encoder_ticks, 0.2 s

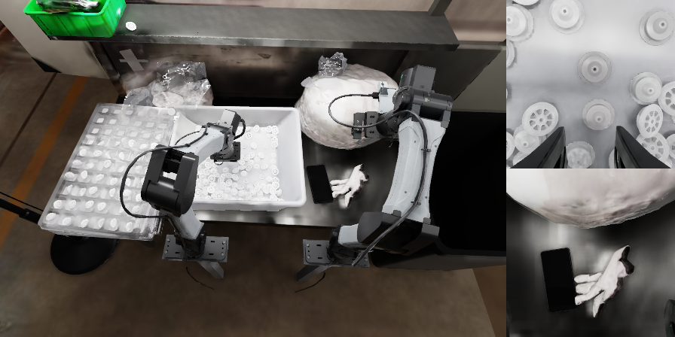R joints -14 78 99 -85 -7 -12, 276 -280 307, 44 1 -90, -1 -100 -1, 98. L joints -17 93 57 -38 -5 -17, 326 146 60, 29 0 -96, 1 -100 0, 34. Camera -178 38 901, 48 1 -88, 4 -100 0
1890,2938,3169,1085,1973,1908,98,1858,3110,2700,1619,1991,1859,34

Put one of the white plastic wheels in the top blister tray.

1890,2938,3169,1085,1973,1908,98,1855,3117,2690,1637,1992,1855,33
